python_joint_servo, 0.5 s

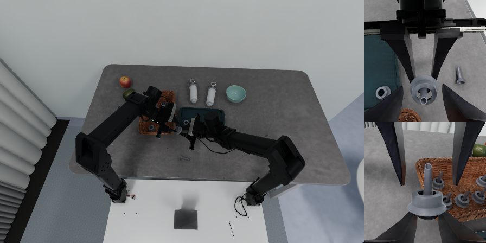R joints 40 88 46 14 -30 -26, 271 33 152, 24 87 -42, 97 -20 15, 21. L joints -26 90 79 -57 39 74, 269 56 194, -3 -68 -73, -96 21 -16, 40. Camera -185 22 953, 54 0 -84, 2 -100 1
right.servo_j([0.701, 1.534, 0.794, 0.239, -0.528, -0.459])
right.gripper.move(0.021)
left.servo_j([-0.460, 1.577, 1.375, -0.997, 0.672, 1.286])
left.gripper.move(0.040)

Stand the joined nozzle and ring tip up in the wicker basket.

right.gripper.move(0.000)
left.servo_j([-0.489, 1.578, 1.413, -1.050, 0.570, 1.259])
